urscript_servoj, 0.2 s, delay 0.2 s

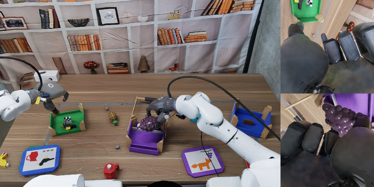R joints -35 -42 -38 -122 -47 -11 53, 505 -35 144, 0 0 -100, -96 -27 0, 58, tips -67 -131 233, -68 -206 232, -28 -136 138, -7 -141 132, 7 -152 120. L joints 62 66 -14 -101 45 -36 -19, 546 383 228, 29 21 -93, 93 -28 23, 50, tips -70 137 222, -70 198 222, -32 148 126, -15 158 120, 5 162 111. Camera -182 47 963, 73 -2 -68, -4 -100 -1
servoj([-0.6095, -0.7338, -0.6588, -2.1248, -0.8195, -0.1883, 0.9215]) # right
rq_move(100) # right
set_thumb([-0.067, -0.131, 0.233]) # right
set_index([-0.068, -0.206, 0.232]) # right
set_middle([-0.028, -0.136, 0.138]) # right
set_ring([-0.007, -0.141, 0.132]) # right
set_little([0.007, -0.152, 0.120]) # right
servoj([1.0836, 1.1546, -0.2421, -1.7711, 0.7929, -0.6337, -0.3403]) # left
rq_move(121) # left
set_thumb([-0.070, 0.137, 0.222]) # left
set_index([-0.070, 0.198, 0.222]) # left
set_middle([-0.032, 0.148, 0.126]) # left
set_ring([-0.015, 0.158, 0.120]) # left
set_little([0.005, 0.162, 0.111]) # left

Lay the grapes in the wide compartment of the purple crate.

servoj([-0.5871, -0.6938, -0.7056, -2.0583, -0.8429, -0.1665, 0.8870]) # right
rq_move(150) # right
rq_move(114) # left
